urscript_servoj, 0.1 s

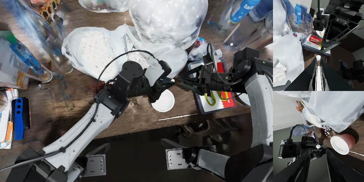R joints -21 92 68 -78 -63 -2, 285 -180 193, 24 86 -45, -28 -38 -88, 42. L joints -40 95 55 13 38 -8, 284 -138 175, 15 -92 -36, -86 -30 41, 11. Camera 148 -8 762, 19 -2 -98, -7 -100 1
servoj([-0.3699, 1.5998, 1.1954, -1.3575, -1.0950, -0.0422]) # right
rq_move(145) # right
servoj([-0.6922, 1.6547, 0.9611, 0.2192, 0.6565, -0.1456]) # left
rq_move(227) # left

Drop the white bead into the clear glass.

servoj([-0.6922, 1.6483, 0.9567, 0.2272, 0.6593, -0.1433]) # left
rq_move(232) # left
